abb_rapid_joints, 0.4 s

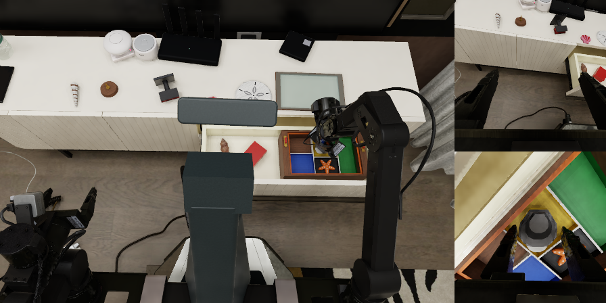R joints 7 118 -65 0 -17 50, 397 -324 102, 24 -24 -94, -69 -72 1, 57. L joints -2 1 -2 -3 1 -9, 153 331 376, 91 -1 -41, 6 -99 14, 101. Camera -5 -12 1069, 36 0 -93, 3 -100 1
T_ROB_R: MoveAbsJ [7.1,117.7,-64.9,-0.3,-17.0,50.0], vmax, fine, tool0;
T_ROB_R: g_MoveTo 57.0;
T_ROB_L: MoveAbsJ [-1.9,0.6,-2.0,-3.4,1.4,-8.7], vmax, fine, tool0;
T_ROB_L: g_MoveTo 101.0;

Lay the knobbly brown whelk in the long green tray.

T_ROB_R: MoveAbsJ [10.7,107.7,-59.8,2.9,-17.9,49.3], vmax, fine, tool0;
T_ROB_R: g_MoveTo 45.5;
